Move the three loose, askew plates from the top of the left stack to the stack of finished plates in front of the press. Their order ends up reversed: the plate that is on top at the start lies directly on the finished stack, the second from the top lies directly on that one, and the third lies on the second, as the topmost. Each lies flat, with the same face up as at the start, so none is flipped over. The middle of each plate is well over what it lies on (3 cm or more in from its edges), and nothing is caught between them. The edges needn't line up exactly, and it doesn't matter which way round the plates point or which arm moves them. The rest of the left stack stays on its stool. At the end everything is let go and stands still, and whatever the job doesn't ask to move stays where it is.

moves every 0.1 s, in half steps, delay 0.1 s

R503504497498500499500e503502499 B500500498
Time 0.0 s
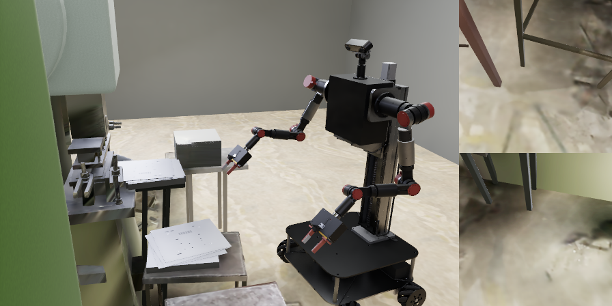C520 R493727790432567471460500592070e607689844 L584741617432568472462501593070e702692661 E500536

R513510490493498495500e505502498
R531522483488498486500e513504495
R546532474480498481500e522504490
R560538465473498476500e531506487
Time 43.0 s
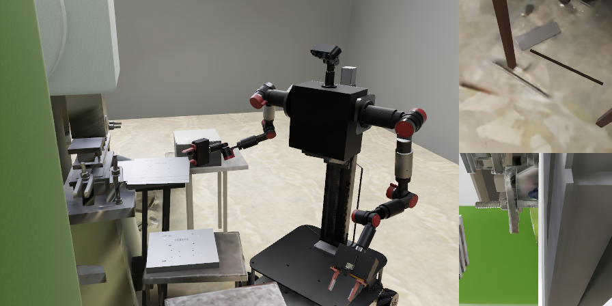C520 R438693756430500429500600500056e559674811 L599741542450568446427501568070e688692631 E480540

R525484513500500500514
R535478520500500500507
R540474523
R549468528
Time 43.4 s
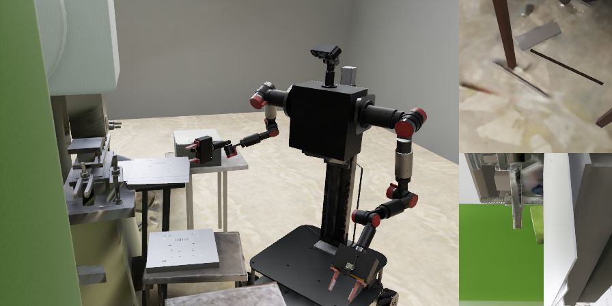C520 R446688760430500429499600501070e567669813 L599741542450568446427501568070e688692631 E480540

R556462531
R559462531
R559462531e560468497
R533480519e535484493
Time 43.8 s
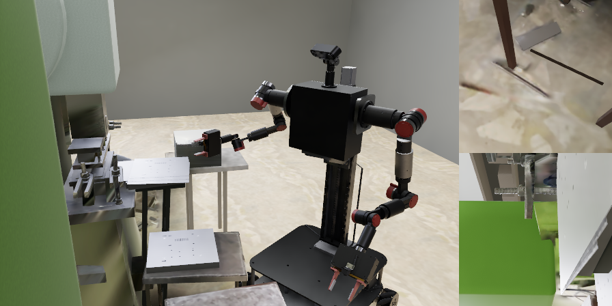C520 R457680766430499429499600500070e575663815 L599741542450568446427501568070e688692631 E480540

R509498505
hold
hold
hold
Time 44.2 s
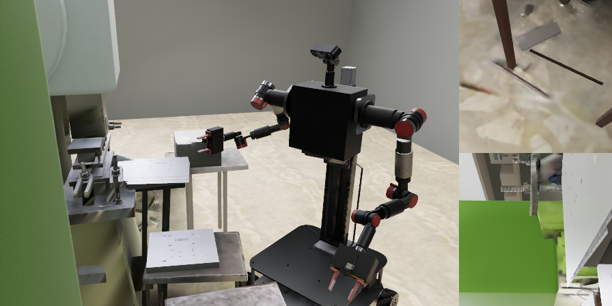C520 R457679767430499429499600500070e578662815 L598741542450568446427501568070e688692631 E480540

hold
hold
hold
hold
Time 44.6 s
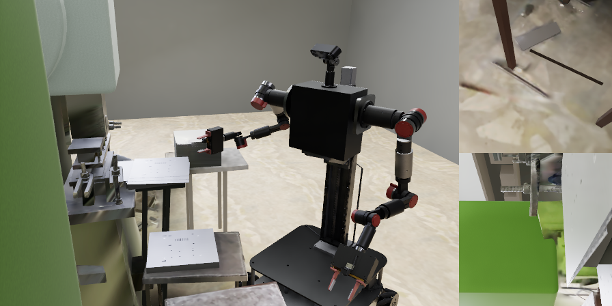C520 R457679767430500429499600500070e578662815 L598741542450568446427501568070e688692631 E480540

hold
hold
hold
hold
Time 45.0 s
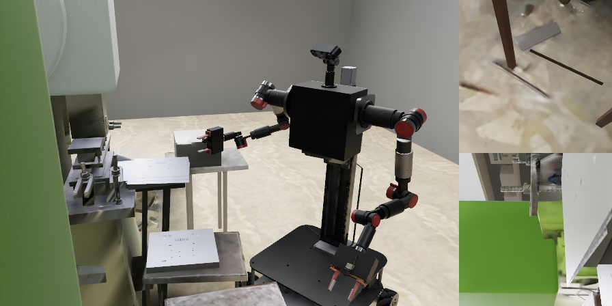C520 R457679767430500429499600500070e578662815 L598741542450568446427501568070e688692631 E480540

hold
hold
hold
hold
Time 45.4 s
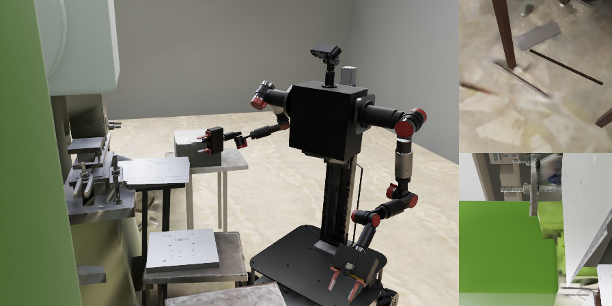C520 R457679767430500429499600500070e578662815 L598741542450568446427501568070e688692631 E480540

done
